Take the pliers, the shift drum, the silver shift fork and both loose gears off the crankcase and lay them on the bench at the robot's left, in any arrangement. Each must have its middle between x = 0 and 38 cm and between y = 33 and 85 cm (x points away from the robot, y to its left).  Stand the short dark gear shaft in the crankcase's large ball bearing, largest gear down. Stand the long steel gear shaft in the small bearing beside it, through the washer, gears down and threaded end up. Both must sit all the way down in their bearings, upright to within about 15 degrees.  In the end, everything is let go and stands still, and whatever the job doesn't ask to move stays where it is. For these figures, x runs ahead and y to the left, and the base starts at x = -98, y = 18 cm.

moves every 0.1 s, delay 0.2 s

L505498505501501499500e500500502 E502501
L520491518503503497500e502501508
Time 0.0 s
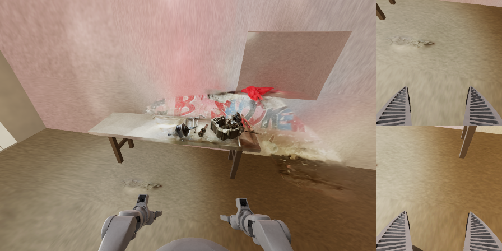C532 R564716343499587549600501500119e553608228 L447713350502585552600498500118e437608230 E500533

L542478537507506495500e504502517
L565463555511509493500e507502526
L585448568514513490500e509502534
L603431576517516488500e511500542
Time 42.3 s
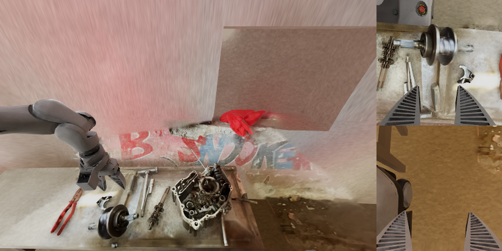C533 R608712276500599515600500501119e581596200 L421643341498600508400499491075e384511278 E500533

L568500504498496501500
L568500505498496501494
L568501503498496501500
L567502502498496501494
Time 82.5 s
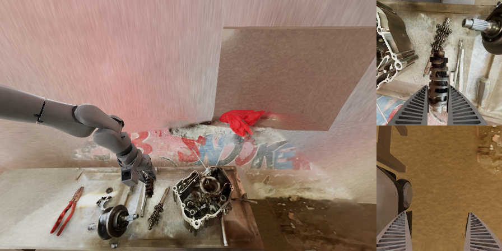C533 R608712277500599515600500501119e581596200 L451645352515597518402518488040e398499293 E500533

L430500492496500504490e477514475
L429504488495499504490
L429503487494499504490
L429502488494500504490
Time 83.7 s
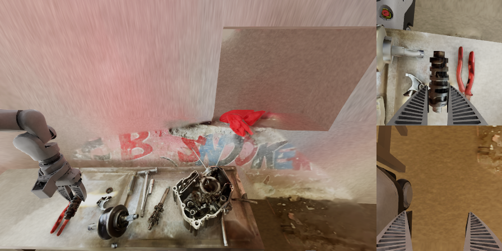C533 R608712277500599515600500501119e581596200 L374660336500600495401499487040e390513290 E500533

L497528501
L498518502
L498508504
L499502506
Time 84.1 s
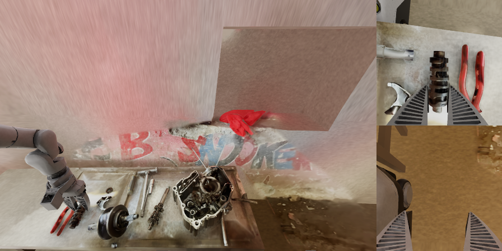C533 R608712277500599515600500501119e581596200 L372675334499600494401498488040e394522297 E500533

L499500507501500500524
L499499506502500500524
L499499504501500501517e497500497
L499499505
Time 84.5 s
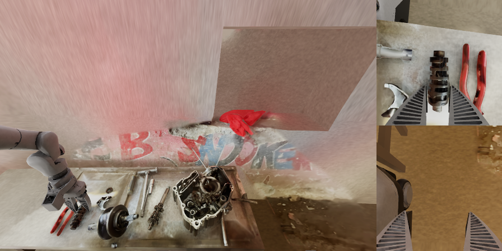C533 R608712277500599515600500501119e581596200 L372677334499600494401498488053e395524298 E500533

L498501499
L497500499
hold
hold
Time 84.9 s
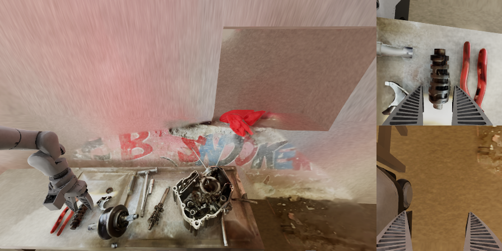C533 R608712277500599515600500501119e581596200 L372677335498600495401498487062e394524297 E500533

hold
hold
hold
L500494500
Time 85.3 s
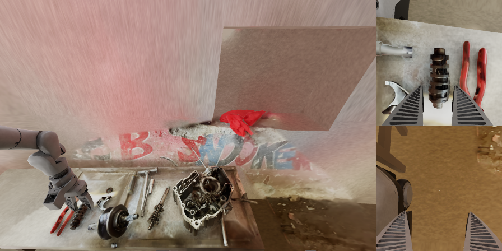C533 R608712277500599515600500501119e581596200 L372677336498600495401498488062e394524297 E500533

L500487500
L501470502
L500457503
L507442506
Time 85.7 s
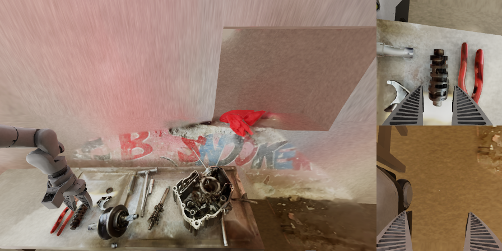C533 R608712277500599515600500501119e581596200 L372673335498600495401497488062e393521295 E500533

L513433506
L538443505502498498500
L556457502502496499500
L566477498502495499507
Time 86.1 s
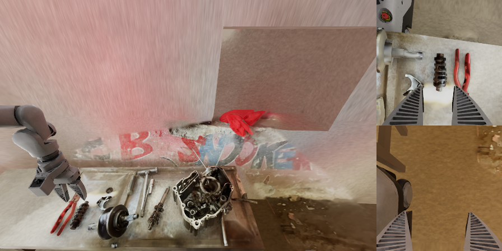C533 R608712277500599515600500501119e581596200 L375651335497600494401496487062e389509286 E500533

L569490501503495499507
L572496499502495500507
L572497497502495500505
L571498495501495500506
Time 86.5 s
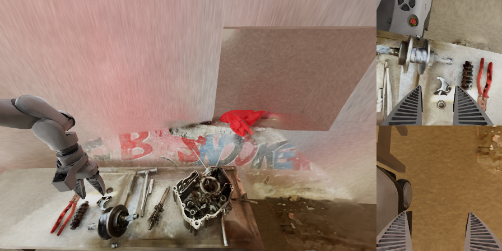C533 R608712277500599515600500501119e581596200 L402643333498600495402497480068e387504280 E500533

L571499494501495500505
L571501493501495501506e516497525
L571502490500495501505e521499530
L570504486499495500506
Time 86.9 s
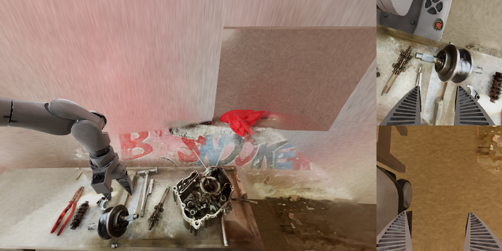C533 R608712277500599515600500501119e581596200 L431642332499600497404498472074e391501286 E500533

L569504487499495500500
L568504488499495501506
L568504488499495501500
L569504487500495501506
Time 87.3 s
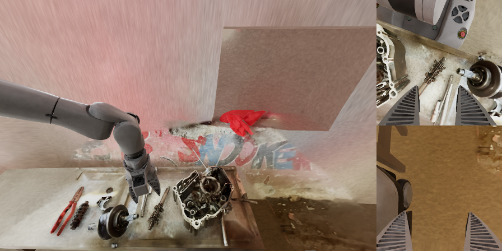C533 R608712277500599515600500501119e581596200 L461641329500600498407499464080e403500299 E500533

L569504487500495501500
L568507487500496501506
L568509489500496502500
L558513490499497501500
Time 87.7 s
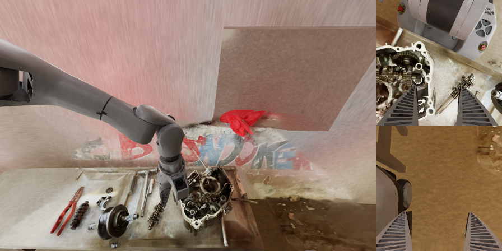C533 R608712277500599515600500501119e581596200 L490641326500600498410499457086e423502312 E500533

L548516490
L532514492
L520510494
L508505497
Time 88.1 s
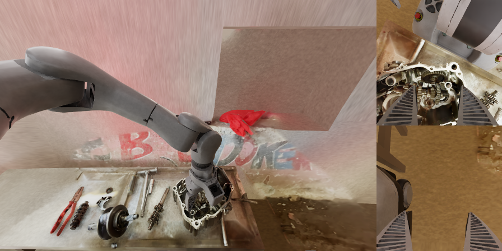C533 R608712276500599515600500501119e581596200 L512645324499600498411498454089e442508319 E500533

L502502499
hold
hold
hold
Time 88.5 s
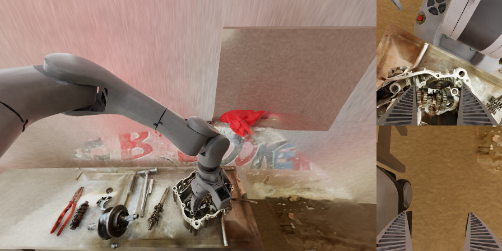C533 R608712277500599515600500501119e581596200 L516647323499600498411498455089e447510320 E500533

hold
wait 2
L500506500
L499511500
L498523501
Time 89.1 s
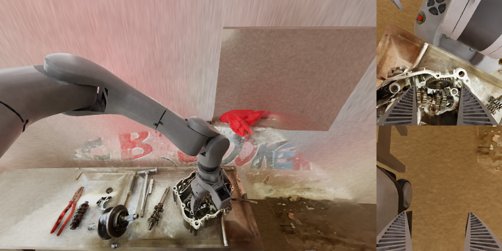C533 R608712277500599515600500501119e581596200 L516647323499600498411498454089e447511320 E500533

L499532502501501501500
L500530499
L501524498
L501517499
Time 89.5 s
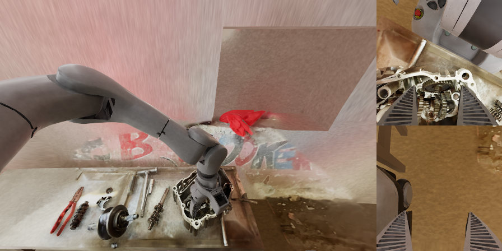C533 R608712277500599515600500501119e581596200 L515657323498600498411497454089e449516321 E500533

L501512499
L501506499
L501502499
hold
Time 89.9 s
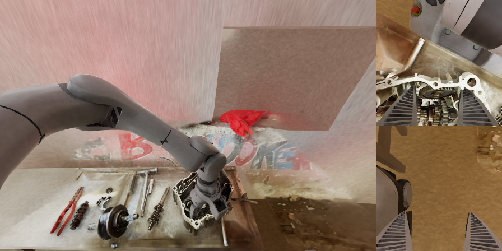C533 R608712277500599515600500501119e581596200 L515663323498600498411497454089e451521321 E500533

hold
L501501500500501499472
L501501500500501499472
L499500499500500500488
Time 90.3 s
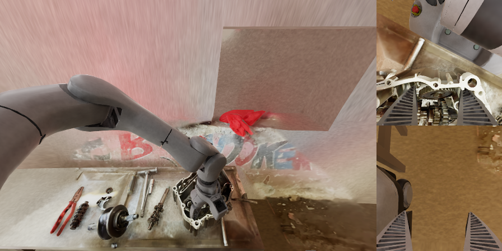C533 R608712277500599515600500501119e581596200 L515663323498600498411497454081e451521321 E500533

L499500499500500500491
L499500499500500500491
L499500499500500500491
hold
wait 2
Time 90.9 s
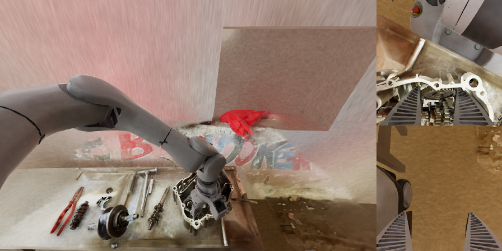C533 R608712277500599515600500501119e581596200 L515663323499600499411498455071e451521321 E500533

hold
L500496499497500499490
L500491499494500498490
L501480499491499496490
L502473501490499494490
L501459503494500496490
L498449507
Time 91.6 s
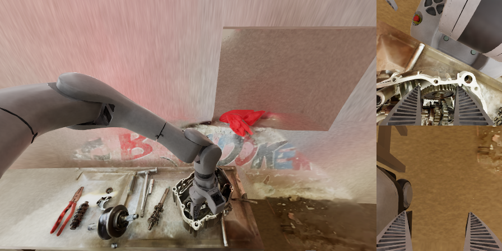C533 R608712277500599515600500501119e581596200 L515658321502599489411497455071e446518321 E500533

L476458515505500501490
L453473523509499503490
L440487529510498504490
L438495531510498504490
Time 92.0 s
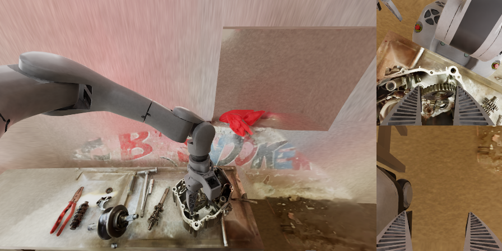C533 R608712276500599515600500501119e581596200 L508643323502599488411496455071e436509318 E500533

L438499530510498504490
L440499529511499504490
L440499529511499504490
L440499529510499503490
